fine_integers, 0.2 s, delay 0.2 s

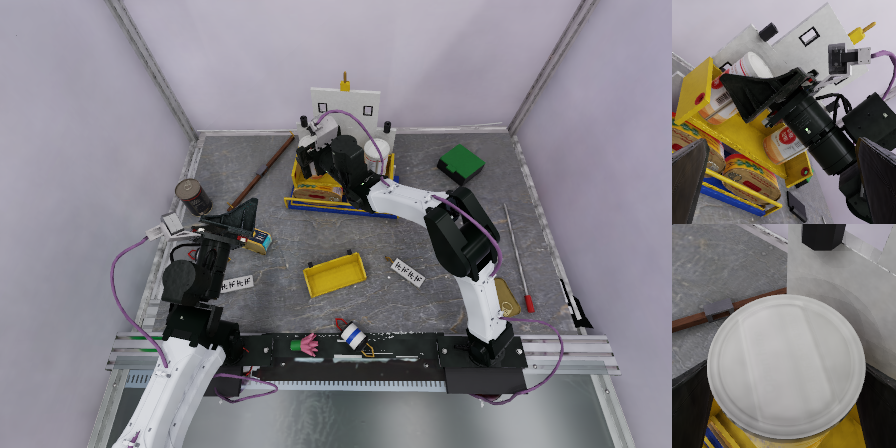R 491 112 194, 78 61 -13, 61 -79 2, 76. L 254 237 283, 97 -13 20, -24 -56 80, 84. Camera -108 16 857, 49 3 -87, 1 -100 -3
49119,11190,19384,-19730,-6977,-17436,7558,25396,23687,28296,14721,6316,16790,8363

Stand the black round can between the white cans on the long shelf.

43562,6759,20898,-19609,-5090,-17300,7534,27837,28504,23846,17663,3240,18809,8398
